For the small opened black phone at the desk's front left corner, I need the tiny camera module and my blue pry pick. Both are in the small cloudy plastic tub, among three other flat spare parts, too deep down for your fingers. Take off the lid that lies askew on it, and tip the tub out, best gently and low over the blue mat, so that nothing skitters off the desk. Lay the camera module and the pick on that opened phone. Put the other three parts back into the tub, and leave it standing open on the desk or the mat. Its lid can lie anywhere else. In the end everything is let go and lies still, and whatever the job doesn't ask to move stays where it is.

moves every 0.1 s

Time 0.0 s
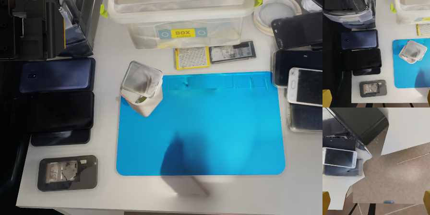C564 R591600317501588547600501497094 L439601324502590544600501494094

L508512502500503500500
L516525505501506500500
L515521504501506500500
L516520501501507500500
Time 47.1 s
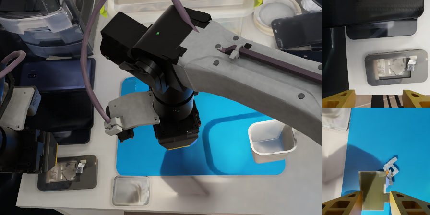C564 R485657313489599495479502598026 L425655303500598518600502494045

R543458500502502497500
R531466500
R530468500504500501500
R536470498504500501500
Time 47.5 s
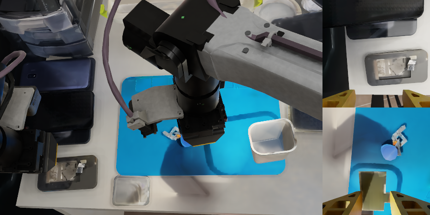C564 R496653311496600493482506598026 L425655303500598518600502494045

R536470498504500502500
R537471500505500502500
R539475498505500502500
R538478498505500502500
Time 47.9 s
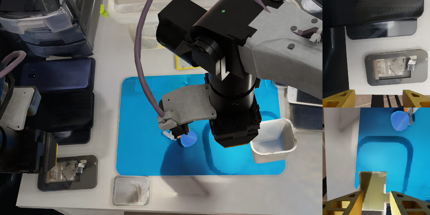C564 R508650309499600493485506599026 L425655303500598518600502494045

R535480500505499502500
R530481500505499502500
R527482500505499502500
R523483500505499503500
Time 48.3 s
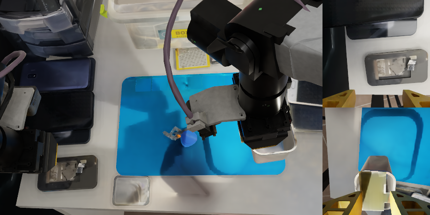C564 R517650308501600494486506599026 L425655303500598518600502494045

R521484501505499503500
R518486501505499503500
R515488501505499503500
R512491501505499503500
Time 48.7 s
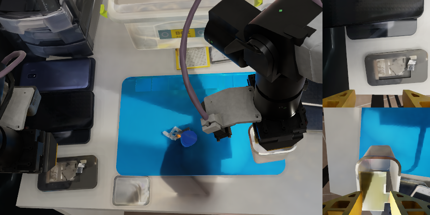C564 R522650308502600494487506599026 L425655303500598518600502494045

R509493501505499503500
R507494502505499502500
R506493502505499502500
R504492502505500503500
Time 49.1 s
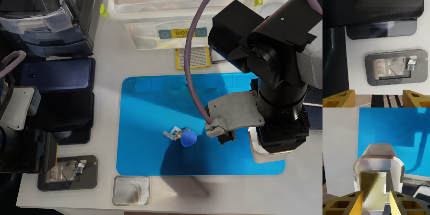C564 R523653308503600495487505599026 L425655303500598518600502494045

R504493502504500503500
R503493501504500503500
R503493501504500503500
R503491501504500503500
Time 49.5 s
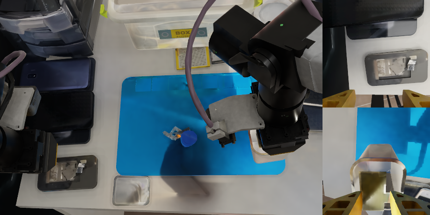C564 R524655308504600496487505599026 L425655303500598518600502494045

R503489501503500503500
R502487502503500503500
R502487502504500503500
R502487502504500503500
R502487502503500503500
R502488501503500503500
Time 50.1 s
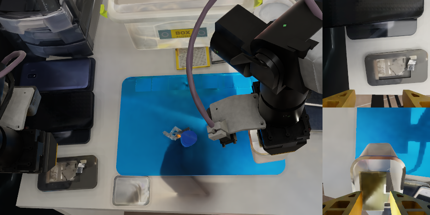C564 R524654308503600498487503599026 L425655303500598518600502494045

R501491501502500502500
R501495500
hold
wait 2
R502504500500498500500
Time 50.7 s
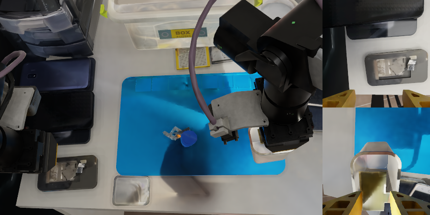C564 R524652308501600499487501599026 L425655303500598518600502494045

R503508500
R503512499
R501512500
R500511500
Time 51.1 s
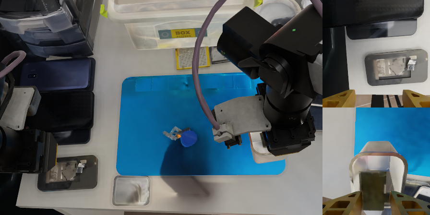C564 R525656308502600499486501599026 L425655303500598518600502494045

R500511501
R500508501 L514501503499499499500
R500505500 L527502505497497499500
R499504500500499500514 L538503508496495499500
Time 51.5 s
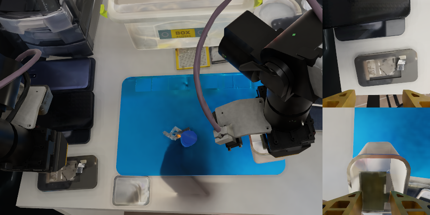C564 R525657308501600499486501599029 L431655303501599516600501491045

R499504501500499500507 L539504510496491500500
R499503501 L539504511497489500500
R499503500 L540503512498487500500
R499503500 L540503512498487500500
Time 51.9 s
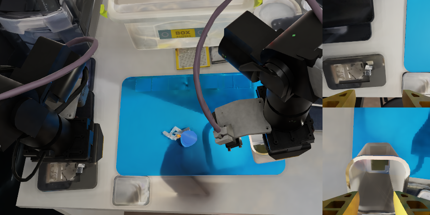C564 R525658308501600499485501599033 L445656305500599510600500495045

R499503500 L541504512498488500500
R499493501502500502500 L541505512498488500506
R499484501504500504500 L541505512498489500506
R499479501506500505500 L536505511499490500500
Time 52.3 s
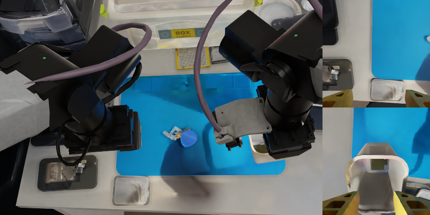C564 R525656308499600501485499599033 L459657308499600507600500503050

R498472502508500507500 L537505510499490500500
R498470501508500507500 L539506510498490500500
R499479501506500505500 L527505507498492500500
R502482501504501504500 L523506505497493500500
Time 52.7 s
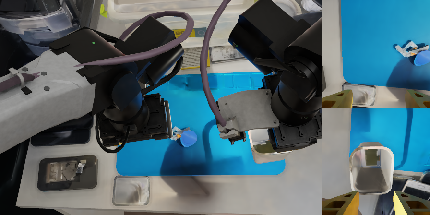C564 R525648309493599509485490598033 L470657311499600506600500510050

R505483501503501503500 L525506504497494500500
R510485501501503501513 L530507504497495500500
R514487500498505499513 L528508502496495501500
R514491501496505498512 L524507501496495501500
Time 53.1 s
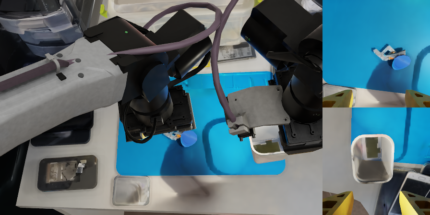C564 R529646308494600507488492599047 L479658313500600505599499514050

R510491504497505498507 L522507501496495500500
R507490506498505499509 L518508500496496500500
R506492506498505499507 L516509500496496501500
R507495506497505498509 L513512499496497501500
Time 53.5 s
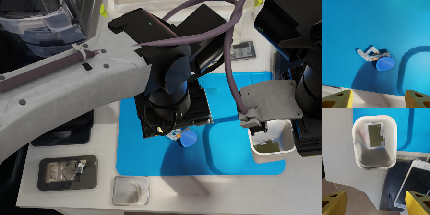C564 R533645308497600504493496600059 L485658315500600503598499517050

R507496506497505498506 L511514498497497501500
R507497506497505498509 L507516497497497501500
R508497506496505498507 L505516497497497501500
R504497506498504499500 L504514499497498500500
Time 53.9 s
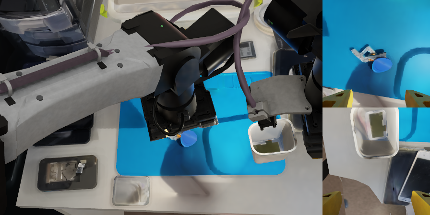C564 R537645308501600500497500600069 L486661314499600501598500520050

R500497506 L503514498
R497496504 L503515498
R497496504 L501516498497499501500
R497496504 L499518496497498502500
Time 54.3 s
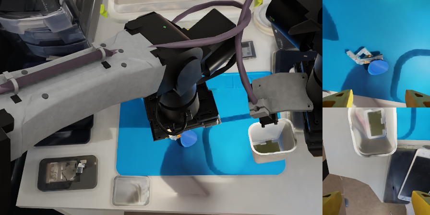C564 R537644309501600500497500600070 L488662315501600501598499521050

R497498503 L499520496497498502500
R498499502 L498519495496498502500
L496519493496499502500
L495517493496499502500
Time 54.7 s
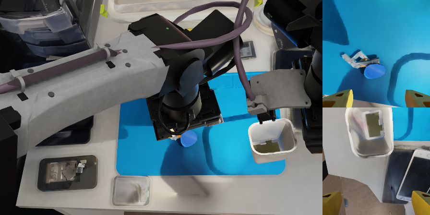C564 R537644310501600500498500600070 L489663316501600502598498522050

L494515493496499503500
L494515493496499503500
L494515493496500503500
L495513494497500503500
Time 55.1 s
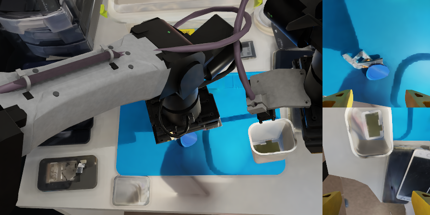C564 R537644310501600500499500600070 L488666314500600500598500522050

L497508496
L499503499
hold
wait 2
L501502500500493500500
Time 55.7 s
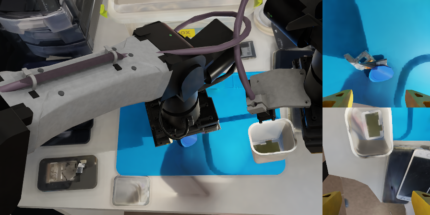C564 R537644310501600500499500600070 L487667314499600499598501522050

L501505501500486500500
L502507501499480500500
L501507500499477500500
L501508500499482500500
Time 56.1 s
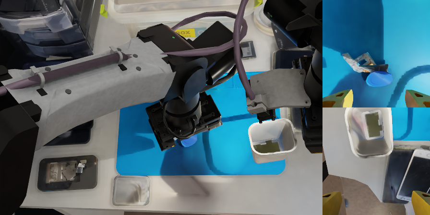C564 R537644310501600500499500600070 L488669314499600498592501539050

L501508500500487500500
L500509499500493500500
L499510499500496500500
L499506499
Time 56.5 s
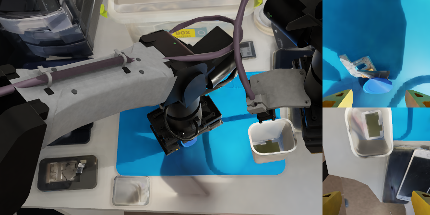C564 R537644310501600500499500600070 L488672314500600499588501547050

L499506499
L500506499
L500506499
L499507498499500501500
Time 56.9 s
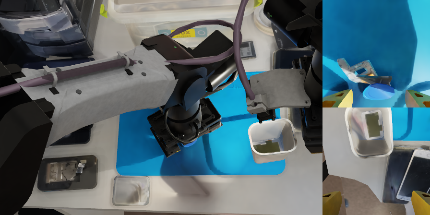C564 R537644310500600500499500600070 L488674314500600498588501547050

L499507498
L499506498
L499503499
L499503498
L500503499499500501495
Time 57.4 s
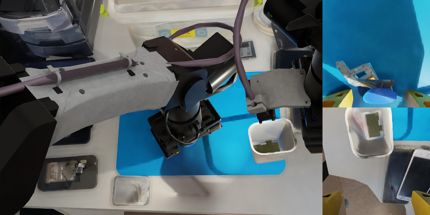C564 R536644310500600500499500600070 L488675314500600498588501547049

L499503498499500501495
L500503499499500501494
L499503499499500501494
L499502499499500501494
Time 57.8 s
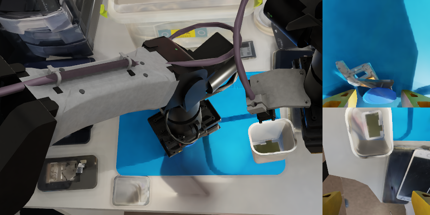C564 R536644310500600500499500600070 L488675314500600498588501547041

L500503499499500501494
L500502499499500501494
L499502499499500501494
L499502499499500501494
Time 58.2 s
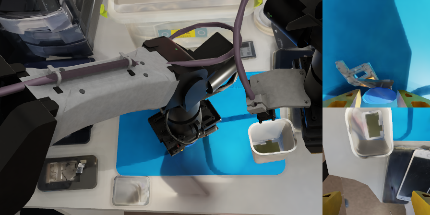C564 R536644310500600500499500600070 L488675314500600498588501548033

L499502499499500501494
L499502499499500501494
L499502499499500501494
L499502499499500501495
